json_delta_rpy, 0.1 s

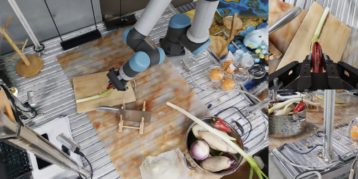R 285 -422 140, -18 -43 -89, -79 -47 39, 22. Camera 787 -430 1036, -45 11 -89, 17 98 4

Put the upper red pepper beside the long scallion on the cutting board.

{"arm": {"position": {"x": -12.4, "y": -18.9, "z": -11.1}, "rotation": {"roll": 0.1, "pitch": -0.6, "yaw": -3.9}, "grip": 0.00}}
